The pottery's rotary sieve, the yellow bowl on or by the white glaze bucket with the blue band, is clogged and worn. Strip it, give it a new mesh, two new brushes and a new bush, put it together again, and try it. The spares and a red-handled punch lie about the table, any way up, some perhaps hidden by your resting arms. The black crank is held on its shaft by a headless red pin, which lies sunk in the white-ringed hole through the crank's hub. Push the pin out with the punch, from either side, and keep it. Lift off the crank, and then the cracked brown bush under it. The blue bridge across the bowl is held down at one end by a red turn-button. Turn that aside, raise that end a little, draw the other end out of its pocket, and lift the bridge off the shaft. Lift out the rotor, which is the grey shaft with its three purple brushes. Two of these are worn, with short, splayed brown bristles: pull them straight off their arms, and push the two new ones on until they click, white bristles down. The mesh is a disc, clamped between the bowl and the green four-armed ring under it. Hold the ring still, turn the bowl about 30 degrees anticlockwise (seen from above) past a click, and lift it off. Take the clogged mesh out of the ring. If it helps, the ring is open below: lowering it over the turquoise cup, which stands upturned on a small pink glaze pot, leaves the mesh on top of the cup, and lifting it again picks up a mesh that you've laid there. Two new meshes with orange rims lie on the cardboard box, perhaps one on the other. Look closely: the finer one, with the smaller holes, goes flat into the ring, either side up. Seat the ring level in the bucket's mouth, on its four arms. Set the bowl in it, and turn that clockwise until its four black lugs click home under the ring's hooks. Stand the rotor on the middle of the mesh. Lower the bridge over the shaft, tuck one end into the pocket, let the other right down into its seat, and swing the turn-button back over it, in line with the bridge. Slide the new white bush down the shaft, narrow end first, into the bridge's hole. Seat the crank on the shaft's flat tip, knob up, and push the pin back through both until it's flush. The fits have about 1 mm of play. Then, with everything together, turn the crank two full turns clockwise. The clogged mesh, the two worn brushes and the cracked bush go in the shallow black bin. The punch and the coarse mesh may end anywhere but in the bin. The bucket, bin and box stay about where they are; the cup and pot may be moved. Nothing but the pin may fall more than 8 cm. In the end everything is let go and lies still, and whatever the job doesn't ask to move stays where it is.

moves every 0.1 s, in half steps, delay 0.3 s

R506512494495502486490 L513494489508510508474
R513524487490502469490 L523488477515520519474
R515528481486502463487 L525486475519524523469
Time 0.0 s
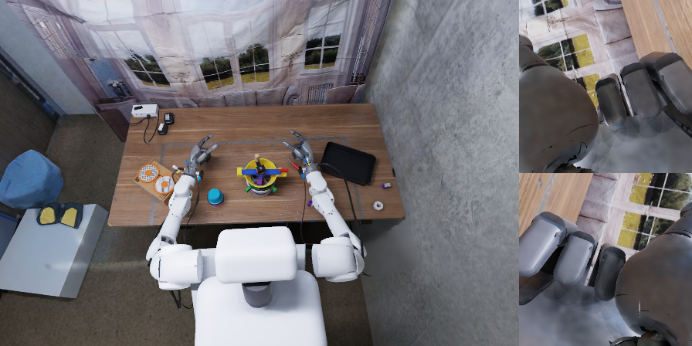C563 R530788451408499540464463415095e583765312 L441790447593499536470550581094e408762309

R511528479486502463491 L523486477519524523481
R509528479488502463487 L523486477517524521492
R509528479488502463492 L523486477517524521500
R509530479486502463488 L525486477519524523500
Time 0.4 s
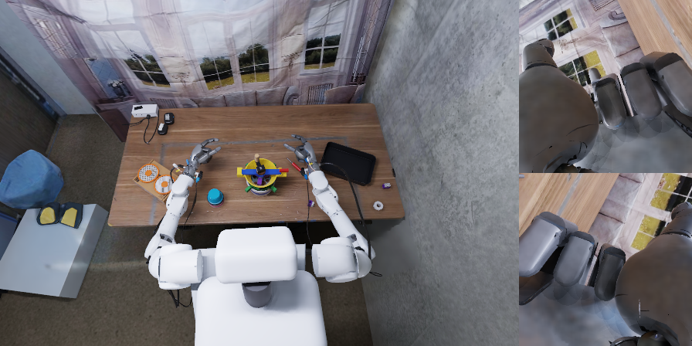C563 R533793449411520541454465418078e589762310 L446788443597507523476537590051e407761311

R509528481486502463491 L525484477519524523500
R509526483488502465487 L525484477519524521500
R509522484488502465492 L523484477519524521500
R509522484488502463488 L525486477519524523500
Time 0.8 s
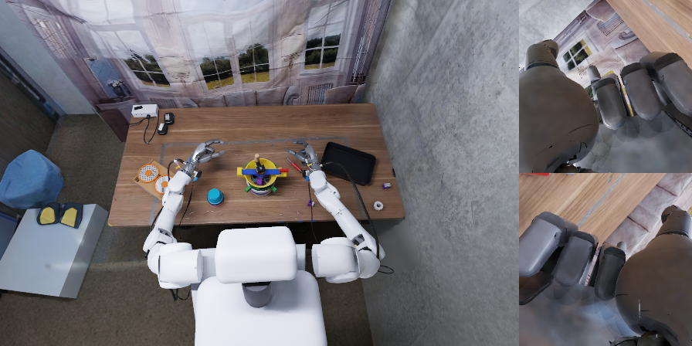C563 R537800445421547540443471423059e595758309 L452786437598521507488523597046e406758316

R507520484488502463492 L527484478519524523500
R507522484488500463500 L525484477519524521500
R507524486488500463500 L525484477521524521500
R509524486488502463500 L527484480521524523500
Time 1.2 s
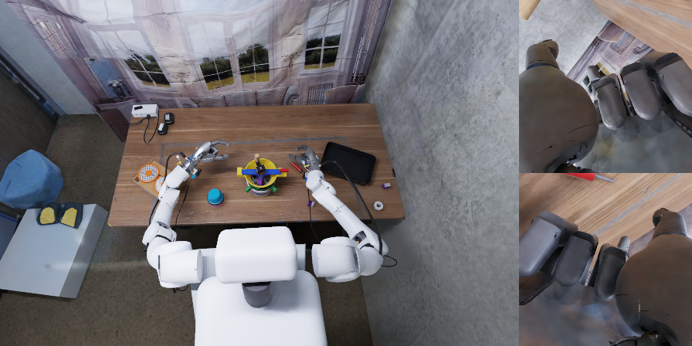C563 R540806442438569537435480427040e597755312 L458784431593536494503509600046e405755322

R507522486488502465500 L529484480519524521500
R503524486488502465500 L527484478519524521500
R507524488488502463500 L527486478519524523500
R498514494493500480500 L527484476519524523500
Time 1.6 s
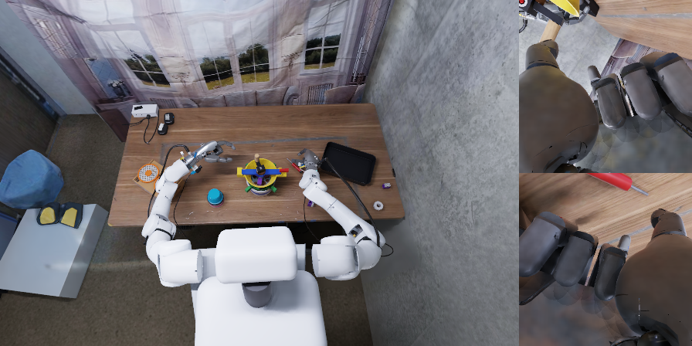C563 R544812439459586530429491430038e595754319 L464782426584551484520498598046e405751328

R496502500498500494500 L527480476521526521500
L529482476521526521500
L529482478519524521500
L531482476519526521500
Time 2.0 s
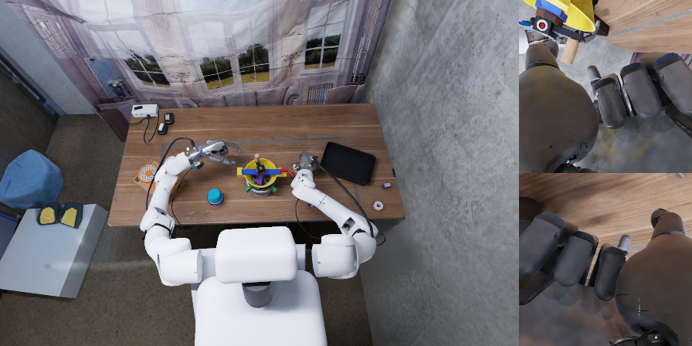C563 R545816436476594525428500431038e591754325 L470780420572566478537490592046e404747332

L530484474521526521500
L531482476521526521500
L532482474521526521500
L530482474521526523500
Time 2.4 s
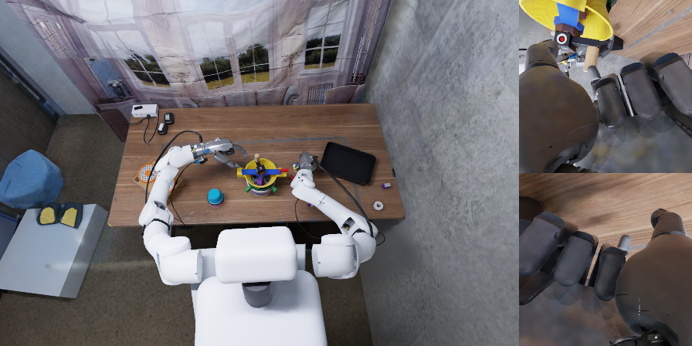C563 R545816436476594525427500431038e591754325 L475778415556579476555486583046e404743336

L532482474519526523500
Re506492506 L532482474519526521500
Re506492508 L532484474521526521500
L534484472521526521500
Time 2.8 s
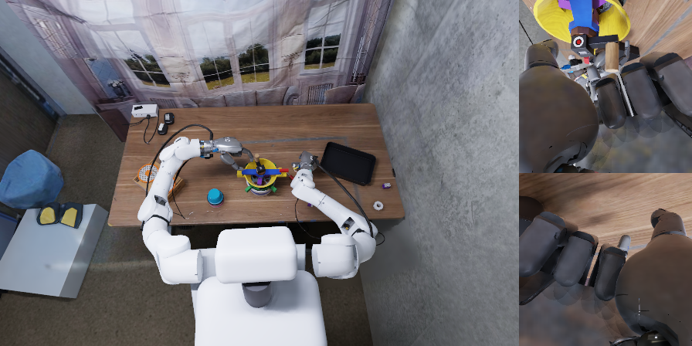C563 R545816436476594525427500431038e591754326 L481776409539590479571486569046e404740339

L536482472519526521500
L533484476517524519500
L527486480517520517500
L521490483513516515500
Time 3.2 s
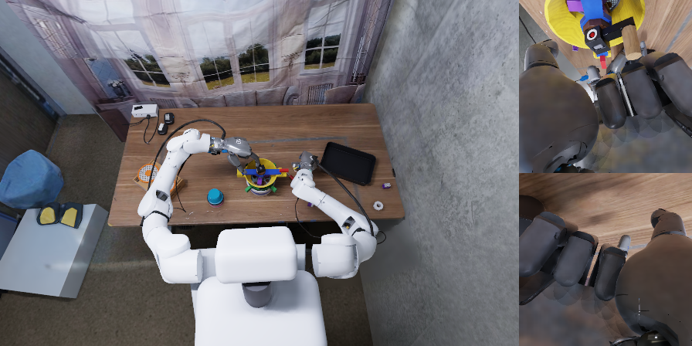C563 R545816437477594525427500431038e591754326 L487774404521597486583490554046e405736342

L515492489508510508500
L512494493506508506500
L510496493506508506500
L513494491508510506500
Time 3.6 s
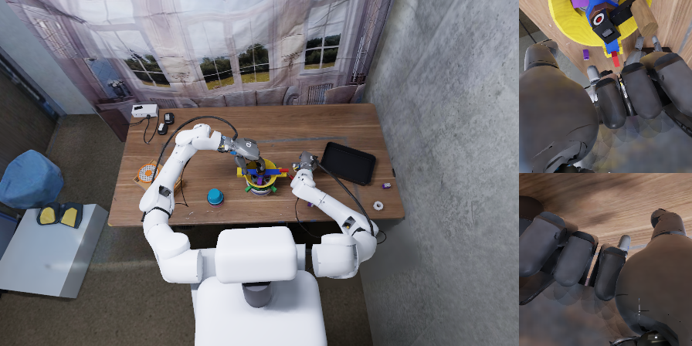C563 R545816437476594525427500431038e591753326 L491772400509599493590495543046e406734345

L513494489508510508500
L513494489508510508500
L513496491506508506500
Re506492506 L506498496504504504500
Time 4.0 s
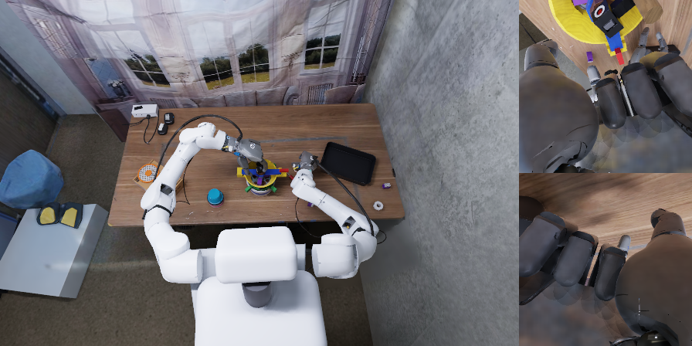C563 R545816436476594525427500431038e591753327 L493771398504600497593498538046e407733347

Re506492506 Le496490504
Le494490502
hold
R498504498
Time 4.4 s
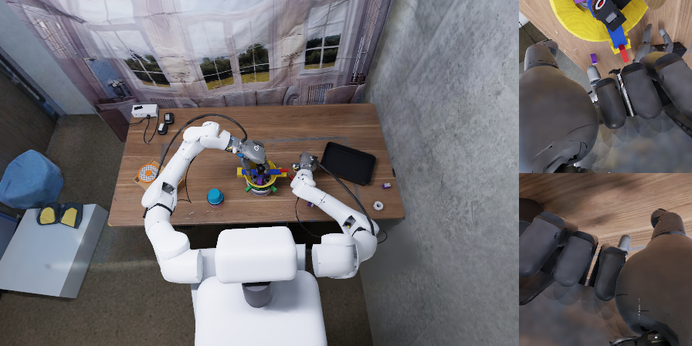C563 R545816436476594525427500431038e592753327 L495771397500600500594500533046e408732348

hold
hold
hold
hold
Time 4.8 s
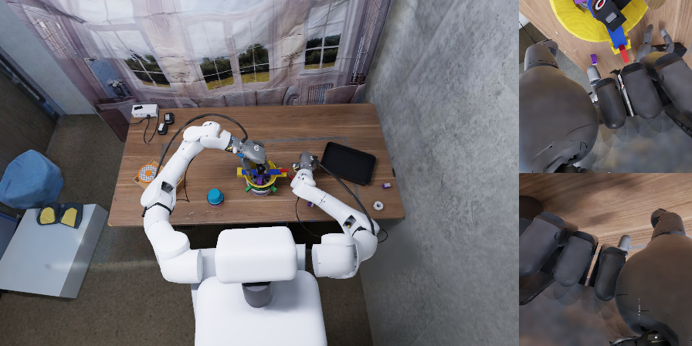C563 R545816437476594525427500431038e592753327 L495771397500600500594500533046e408731348

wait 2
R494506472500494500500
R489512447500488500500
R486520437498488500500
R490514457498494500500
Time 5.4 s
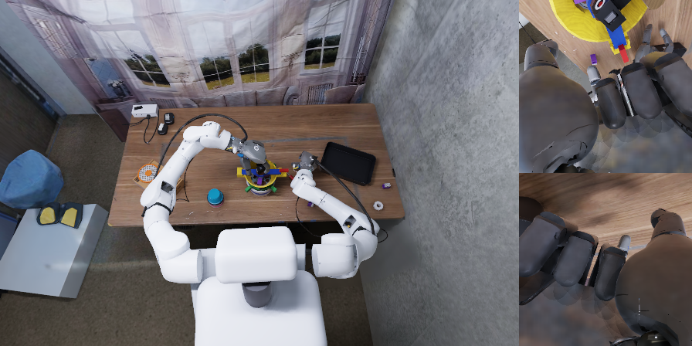C563 R545816436476594525428500431038e593752327 L495771397500600500594500533046e408731348

R490510465498494500500
R492508467500494500500
R494508468500494500500
R492510471
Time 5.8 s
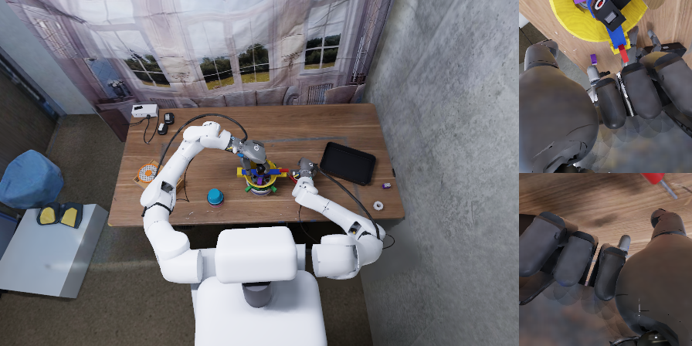C563 R543818427475594523432500427038e597752321 L495771397500600500594500533046e408731348

R493506478500496500500
R493504480e512490497
R497504482500496500500e514488497
R495504484
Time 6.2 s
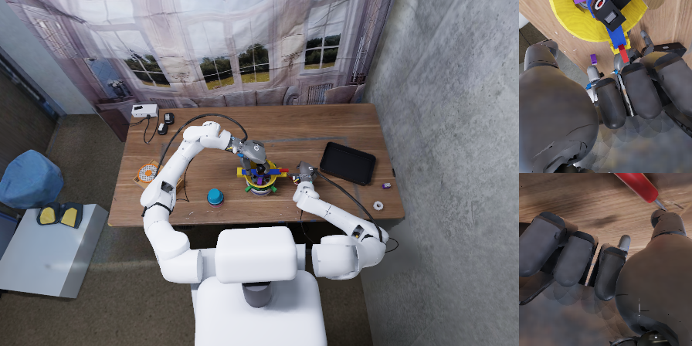C563 R542819422474594523434500425038e599752319 L495771397500600500594500533046e408731348

R495502486500496500500
R495504486
R496502492
R496502496
